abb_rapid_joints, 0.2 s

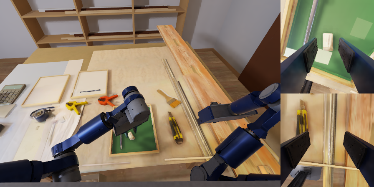R joints -72 120 109 -143 -30 125 -48, 448 -293 139, 37 4 -93, 12 -99 0, 60. L joints -119 -116 150 -83 -6 119 -96, 446 50 49, 12 7 -99, 49 -87 0, 38. Torso joints 682. Base. Head 0 46. Camera 117 -3 640, 71 0 -70, 0 -100 -1
T_ROB_R: MoveAbsJ [-72.4,119.6,109.3,-143.3,-29.8,125.3,-48.4], vmax, fine, tool0;
T_ROB_R: g_MoveTo 59.9;
T_ROB_L: MoveAbsJ [-118.8,-116.4,150.5,-82.6,-6.2,119.2,-95.6], vmax, fine, tool0;
T_ROB_L: g_MoveTo 38.2;
Set_torso [681.7];
Set_base [0.0,0.0,0.0];
Set_head [0.0,46.0];

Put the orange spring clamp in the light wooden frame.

T_ROB_R: g_MoveTo 58.5;
T_ROB_L: MoveAbsJ [-122.3,-116.9,148.3,-81.4,-5.0,121.1,-96.4], vmax, fine, tool0;
T_ROB_L: g_MoveTo 39.4;
